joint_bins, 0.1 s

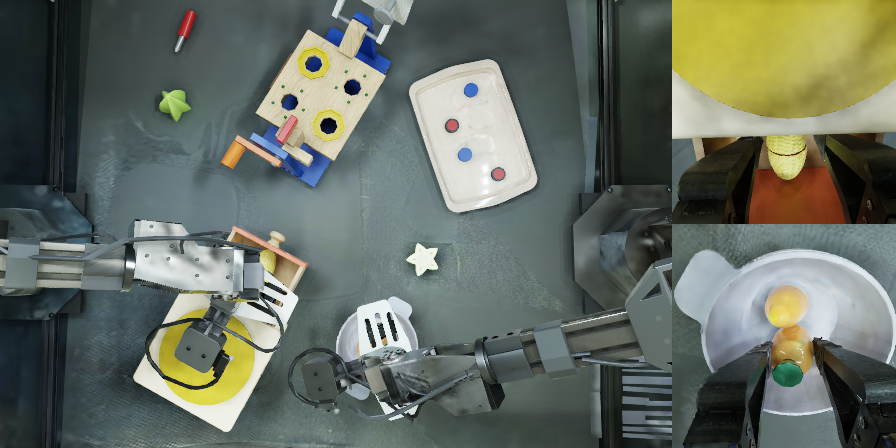R joints 19 19 11 0 57 6, -139 -79 35, -1 2 -100, 97 26 0, 30. L joints -3 9 21 -11 64 117, -51 119 65, -16 8 -98, 44 90 0, 37. Camera -7 -7 856, 6 0 -100, 0 -100 0

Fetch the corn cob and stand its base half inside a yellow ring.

128 128 128 128 128 128 0 127 130 130 128 124 129 152
